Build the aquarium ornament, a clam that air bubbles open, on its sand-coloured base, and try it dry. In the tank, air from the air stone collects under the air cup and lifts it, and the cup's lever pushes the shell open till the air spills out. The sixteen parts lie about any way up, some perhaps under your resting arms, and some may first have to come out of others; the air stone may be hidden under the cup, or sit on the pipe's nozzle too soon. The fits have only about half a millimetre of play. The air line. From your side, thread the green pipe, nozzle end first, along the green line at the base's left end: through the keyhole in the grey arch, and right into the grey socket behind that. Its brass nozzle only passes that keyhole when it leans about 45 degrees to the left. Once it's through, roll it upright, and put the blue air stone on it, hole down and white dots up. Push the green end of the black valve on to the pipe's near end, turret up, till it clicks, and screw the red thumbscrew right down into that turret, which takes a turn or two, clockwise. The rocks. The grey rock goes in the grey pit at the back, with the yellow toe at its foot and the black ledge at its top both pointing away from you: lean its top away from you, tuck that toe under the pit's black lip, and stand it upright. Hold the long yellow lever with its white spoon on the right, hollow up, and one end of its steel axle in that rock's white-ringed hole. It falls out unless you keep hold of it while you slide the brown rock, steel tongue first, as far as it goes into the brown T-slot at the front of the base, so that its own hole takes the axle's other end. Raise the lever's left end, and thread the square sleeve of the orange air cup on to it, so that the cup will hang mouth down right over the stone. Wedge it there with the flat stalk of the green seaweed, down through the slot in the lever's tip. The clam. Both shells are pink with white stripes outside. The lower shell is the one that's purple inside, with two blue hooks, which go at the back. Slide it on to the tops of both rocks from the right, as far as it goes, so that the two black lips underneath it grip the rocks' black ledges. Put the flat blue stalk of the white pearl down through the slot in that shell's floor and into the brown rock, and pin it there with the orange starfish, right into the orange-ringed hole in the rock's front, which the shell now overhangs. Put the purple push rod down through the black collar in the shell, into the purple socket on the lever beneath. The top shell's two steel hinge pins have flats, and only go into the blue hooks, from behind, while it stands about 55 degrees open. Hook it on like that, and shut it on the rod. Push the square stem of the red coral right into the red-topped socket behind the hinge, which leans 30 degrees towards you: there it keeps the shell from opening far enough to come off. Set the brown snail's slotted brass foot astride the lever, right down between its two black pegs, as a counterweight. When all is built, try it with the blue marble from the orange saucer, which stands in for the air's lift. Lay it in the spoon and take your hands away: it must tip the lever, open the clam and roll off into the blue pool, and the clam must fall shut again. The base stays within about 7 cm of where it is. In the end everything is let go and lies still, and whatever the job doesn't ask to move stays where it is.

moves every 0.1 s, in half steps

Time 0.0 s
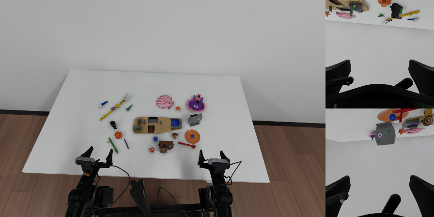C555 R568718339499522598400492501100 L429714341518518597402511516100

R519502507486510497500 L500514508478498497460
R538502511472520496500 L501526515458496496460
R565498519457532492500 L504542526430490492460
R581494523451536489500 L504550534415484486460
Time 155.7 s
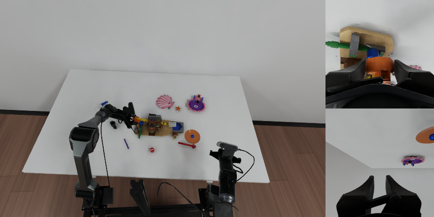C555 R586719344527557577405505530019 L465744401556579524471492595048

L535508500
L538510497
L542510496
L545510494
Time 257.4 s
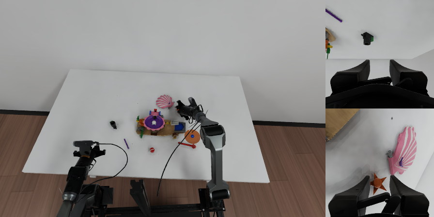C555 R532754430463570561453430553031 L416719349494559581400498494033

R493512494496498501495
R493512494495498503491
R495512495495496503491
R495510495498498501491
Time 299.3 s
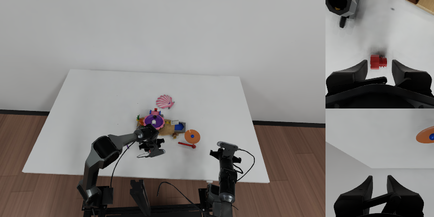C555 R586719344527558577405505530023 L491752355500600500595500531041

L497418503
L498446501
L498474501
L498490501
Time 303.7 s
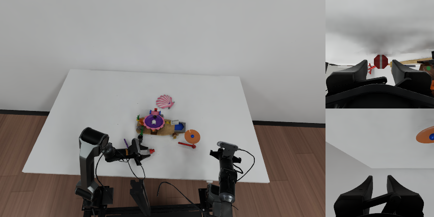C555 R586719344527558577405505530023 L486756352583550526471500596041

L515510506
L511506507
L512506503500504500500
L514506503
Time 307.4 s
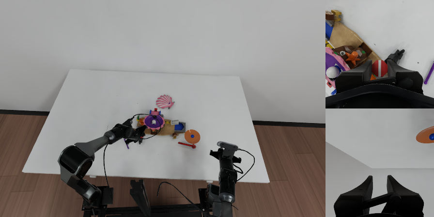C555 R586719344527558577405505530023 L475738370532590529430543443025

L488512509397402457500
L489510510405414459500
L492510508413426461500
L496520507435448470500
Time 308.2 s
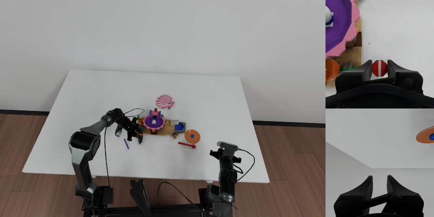C555 R586719344527558577405505530023 L473743373549587494485502401025

L504502499495496497500
L502502499495498497500
L502504499
hold
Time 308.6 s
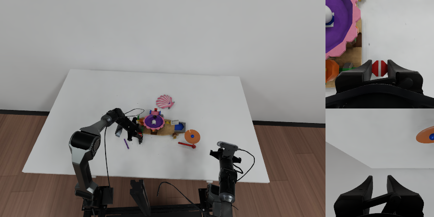C555 R586719344527558577405505530023 L473743373550586494486501401025

hold
hold
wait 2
L500500502
hold
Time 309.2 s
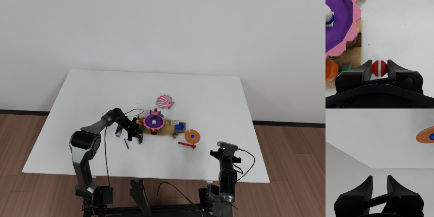C555 R586719344527558577405505530023 L473743373551586493487500401025

L500506502
L500512502
L500516502502500500500
L500514502
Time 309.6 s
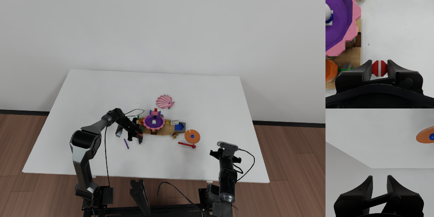C555 R586719344527558577405505530023 L473744373551586493486499401025

L500512502
L498510500
L499508498
L499508498
L499508498
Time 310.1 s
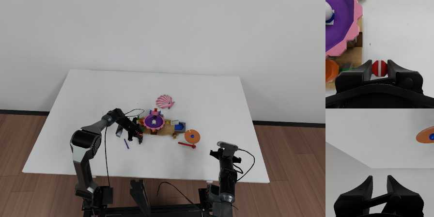C555 R586719344527558577405505530023 L473745374551586493487500401025

L499506498
L499506498
L499504498
hold
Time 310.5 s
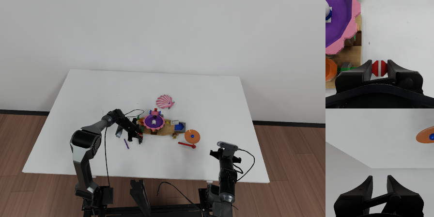C555 R586719344527558577405505530023 L473746373551586494487500401025

hold
hold
L502502500
L502506500
L502506500
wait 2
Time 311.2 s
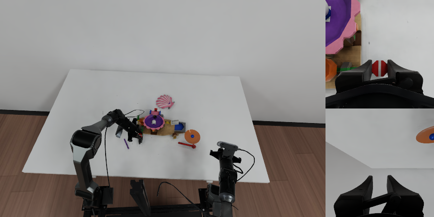C555 R586719344527558577405505530023 L473746373551586493487500401025

hold
L500502500500500500514
L500502498500500500509
hold
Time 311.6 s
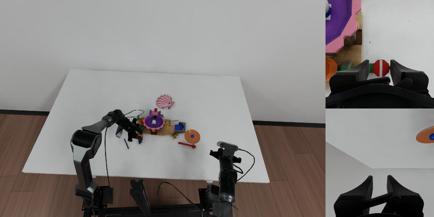C555 R586719344527558577405505530023 L473747374550586494487501401036

hold
L500496498
L500496498
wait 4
L499496498504506534500
L497496495509512568500
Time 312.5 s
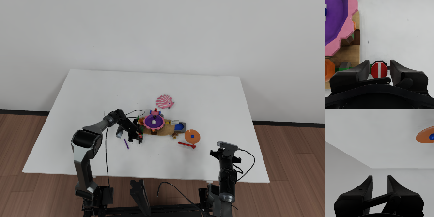C555 R586719344527558577405505530023 L473747373543590493485500401035

L492494500515514592500
L486490507522514600500
L483496510518506570500
L483500510511500540500
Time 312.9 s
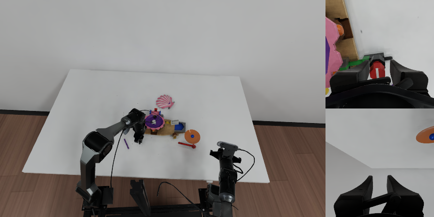C555 R586719344527558577405505530023 L474746372501600499475499403035

L487502511505498515500
L491502512503498507500
L493500511
L495500511
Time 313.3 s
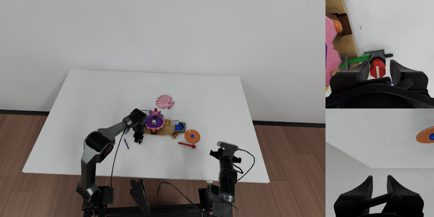C555 R586719344527558577405505530023 L472746372495600500476499403035

L496500509
L499500506
hold
hold
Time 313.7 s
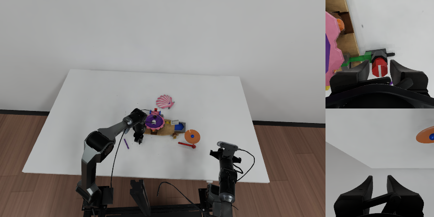C555 R586719344527558577405505530023 L472746373495600501476500403035

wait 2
L497498503
L496498507502500499500
L497498505502500499495
L497498505502500499495
L497498503502500499495
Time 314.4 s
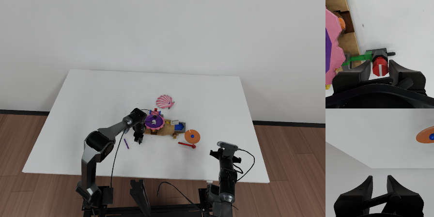C555 R586719344527558577405505530023 L472746373495600501476500403030

L499500504502500499495
L499500504502500499495
L499498504502502499495
L498500501500502500495
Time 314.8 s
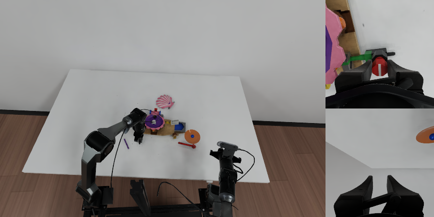C555 R586719344527558577405505530023 L472746373495600501476500403026

L498500500500500500495
L498500500500500500495
L498500500500500500508
hold
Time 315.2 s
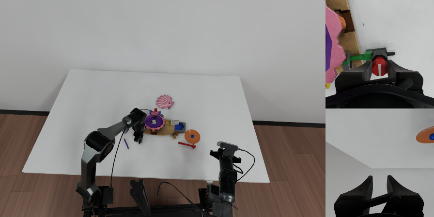C555 R586719344527558577405505530023 L472746373495600501476500403026

hold
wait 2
L502500499500518500500
L504500499500534500500
L504500499501572502500
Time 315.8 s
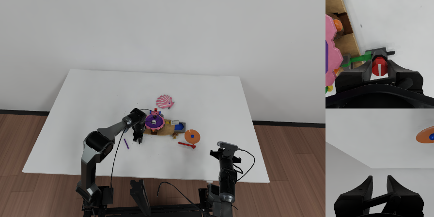C555 R586719344527558577405505530023 L471746373495600502465500406026

L504502499501602502500
L504502501501622502500
L503502503502628500500
L503502503502630500500
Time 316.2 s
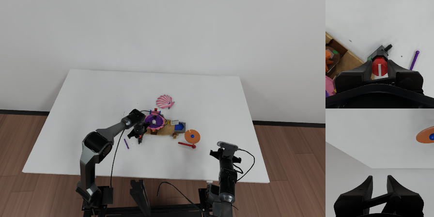C555 R586719344527558577405505530023 L471746374497600504416500446026

L504504501502630500500
L500500500500500500500
L500500500500500500500
L500500500500482500500
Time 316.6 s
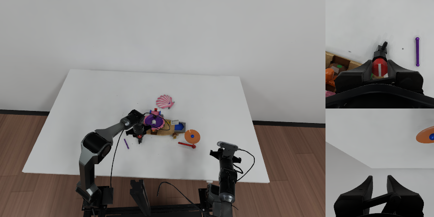C555 R586719344527558577405505530023 L471746373499600505404500471026

hold
hold
L500500500500500500514
L502500500500500500511
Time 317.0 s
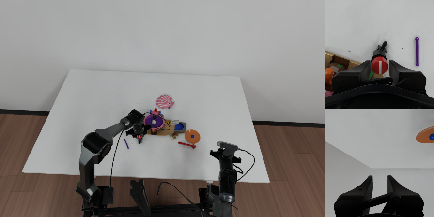C555 R586719344527558577405505530023 L471746374499600505404500471034

L502500500500500500505
hold
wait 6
L502502499494498499500
L504506499486498497500
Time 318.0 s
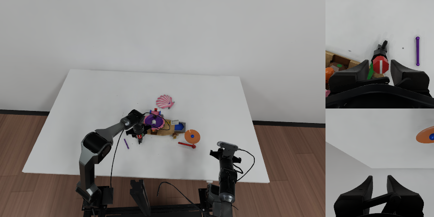C555 R586719344527558577405505530023 L472746374499600505404500471037

L504506499489498495495
L501504496490498498495
L501502496494498499495
L501502496496498499495
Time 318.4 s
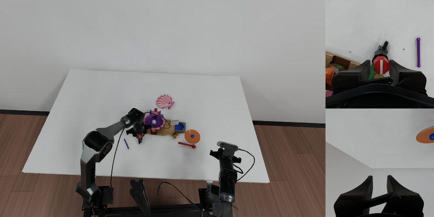C555 R586719344527558577405505530023 L472746374499600501404500471030

L501502496499498498495
L500500498499500498495
L500502498498500500495
L499502498498500500495
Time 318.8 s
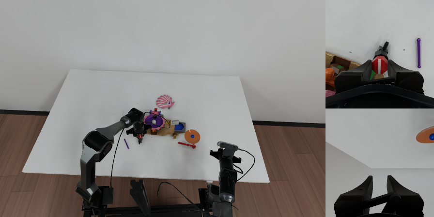C555 R586719344527558577405505530023 L472746374500600500404500470027

L499500498500500500495
L499500498500500500508
hold
hold
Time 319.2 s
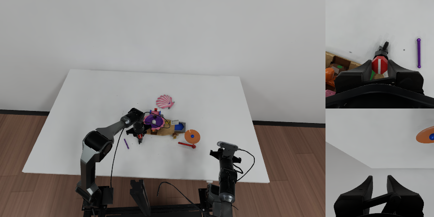C555 R586719344527558577405505530023 L472746374500600500405500470026

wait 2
L500500500500516500500
L502500500502532500500
L504502501502562500500
L504502499502586500500
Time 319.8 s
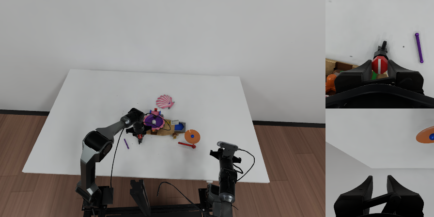C555 R586719344527558577405505530023 L472746374500600500400500491026

L502502499501600502500
L502504499501606502500
L502504499501606502500
L502504499502608500500
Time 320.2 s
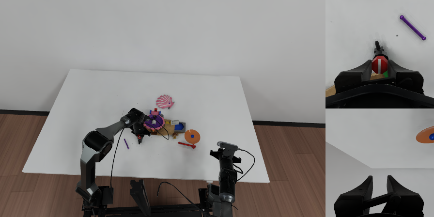C555 R586719344527558577405505530023 L472747374500600499411501546026

L502504500502608500500
L502504500504608501500
L504504501504606501500
L504504499504606501500
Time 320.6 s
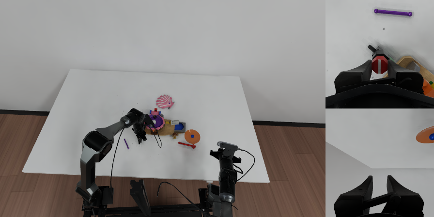C555 R586719344527558577405505530023 L472747373501600499447501584026

L502504500503606503500
L502504500503606503500
L502504500502608500500
L502504500502608500500
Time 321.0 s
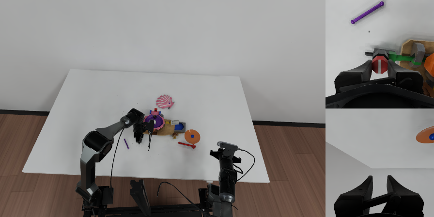C555 R586719344527558577405505530023 L472747373500600499510501599026

L501504502504608501500
L503504503504606501500
L503504503504606501500
L501504502504606501500
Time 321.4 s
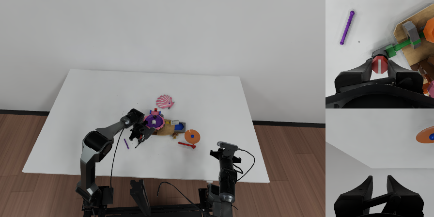C555 R586719344527558577405505530023 L472747373500600499564501577026

L501504504504608501500
L503504505504608501500
L503504505502606500500
L501504502502606500500
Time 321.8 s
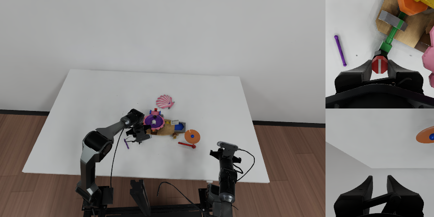C555 R586719344527558577405505530023 L472748373499600499596501527026

L503502503502578500500
L503502505502550500500
L503502505502522500500
L503502505502508500500
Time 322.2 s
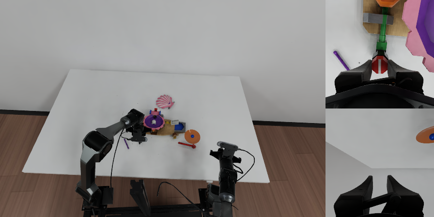C555 R586719344527558577405505530023 L472748373499600499600501499026

L505502505
L503502505
L503502505
L503502505
L501502504
L501502504
L501500504
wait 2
L501500502500500498514
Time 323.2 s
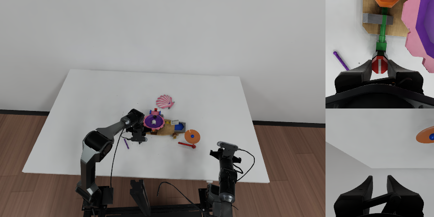C555 R586719344527558577405505530023 L472748373499600499600501499026

L501500502500500498511
L500498500500500500505
L499496496
L499496496
L499498498
L499496498
L499498498
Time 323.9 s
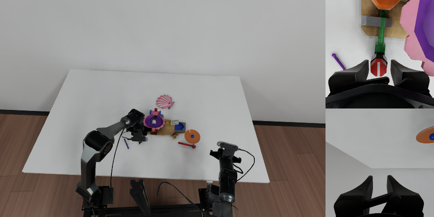C555 R586719344527558577405505530023 L472748374500600500600500499037

hold
hold
L501498496498454500500
L501498494497410497500
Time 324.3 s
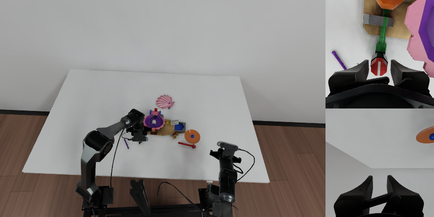C555 R586719344527558577405505530023 L472748373500600500599501510037

L503498497497374497500
L504498499499362498500
L504498499499360498500
L504498501499358498500
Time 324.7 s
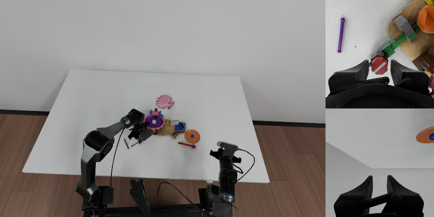C555 R586719344527558577405505530023 L473748373500600499566501575037

L503498505499360498500
L501498504499358498500
L501498506500358498500
L501500506500358498500
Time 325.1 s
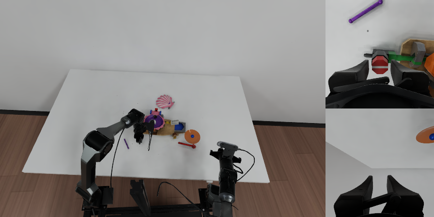C555 R586719344527558577405505530023 L473748374501600499493501600037

L499500506500360498500
L498500508500360498500
L499500506500360498500
L499500506500360498500
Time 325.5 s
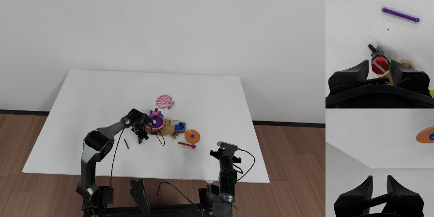C555 R586719344527558577405505530023 L472748374500600500425500566037

L499498504500360498500
L499498504501360496500
L499500504500404498500
L501500504500450498500
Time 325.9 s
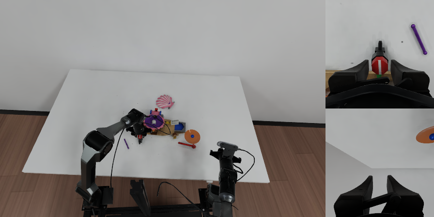C555 R586719344527558577405505530023 L472748374500600500400500507037

L501498502500484498500
L501500502
L503500503
L503500503
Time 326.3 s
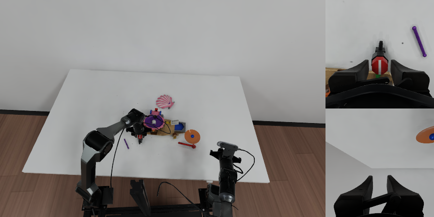C555 R586719344527558577405505530023 L472748374500600500400500502037

L501500504
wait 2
L502498499
L503498495
L503498495500500500495
